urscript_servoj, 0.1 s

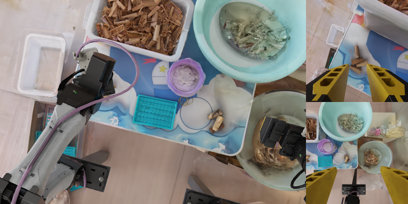R joints -12 77 98 -83 -6 -11, 276 -272 317, 46 1 -89, 2 -100 0, 94. L joints -8 80 50 -42 -14 -34, 292 227 103, 35 20 -92, 47 -88 -1, 38. Camera 196 27 963, 9 2 -100, 26 -96 0
servoj([-0.2045, 1.3519, 1.7018, -1.4545, -0.1012, -0.1982]) # right
rq_move(0) # right
servoj([-0.1457, 1.3881, 0.8787, -0.7348, -0.2454, -0.5945]) # left
rq_move(153) # left

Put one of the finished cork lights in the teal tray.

servoj([-0.1564, 1.4325, 0.8239, -0.6352, -0.2911, -0.6785]) # left
rq_move(157) # left
